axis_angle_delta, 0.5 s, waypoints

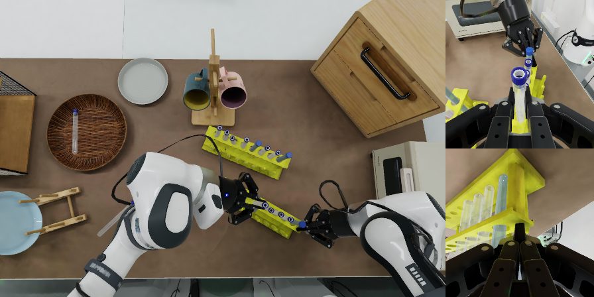R 342 -224 104, -22 62 -75, -94 -33 1, 0. L 424 -80 220, -23 -78 -58, -96 28 1, 15. Camera 464 36 897, 16 -3 -99, -1 -100 2

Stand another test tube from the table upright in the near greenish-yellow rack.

right position: -0.6 -0.2 -1.2; rotation: -0.74 -0.19 0.64 0.8; gripper: 0.0
left position: 0.1 -0.8 0.1; rotation: -0.90 -0.11 -0.42 1.9; gripper: 0.0
